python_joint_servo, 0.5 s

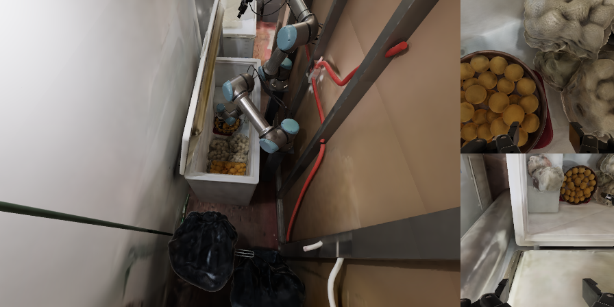R joints 24 -115 102 -91 -63 -62, 377 -522 1058, 50 -1 -87, 1 100 -1, 88. L joints 42 -19 99 -175 -96 -30, 478 -69 293, -2 -12 -99, 30 94 -12, 63. Camera 330 1027 1851, 3 -45 -89, -100 -7 0
right.servo_j([0.420, -2.004, 1.785, -1.597, -1.108, -1.081])
right.gripper.move(0.088)
left.servo_j([0.741, -0.334, 1.728, -3.046, -1.672, -0.523])
left.gripper.move(0.063)

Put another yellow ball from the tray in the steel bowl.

left.servo_j([0.962, -0.528, 2.027, -3.089, -1.694, -0.232])
left.gripper.move(0.062)
